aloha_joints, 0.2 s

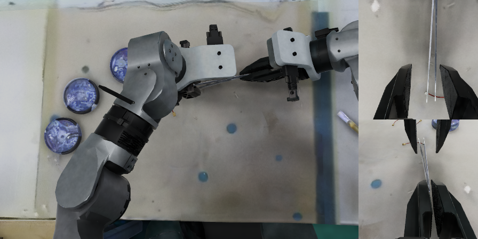R joints -31 -39 14 44 21 -16 80, 284 -136 43, 19 89 -41, 97 -23 -5, 3. L joints -78 3 -60 48 10 33 -73, 304 -57 27, -6 -23 -97, -97 23 1, 29. Camera 140 -54 713, 17 6 -98, -33 -94 -12
[-1.354, 0.058, -1.053, 0.835, 0.180, 0.584, -1.275, 0.35, -0.546, -0.673, 0.238, 0.765, 0.369, -0.277, 1.388, 0.04]

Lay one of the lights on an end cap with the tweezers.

[-1.377, 0.042, -1.040, 0.894, 0.170, 0.562, -1.282, 0.36, -0.565, -0.679, 0.237, 0.781, 0.361, -0.281, 1.386, 0.00]
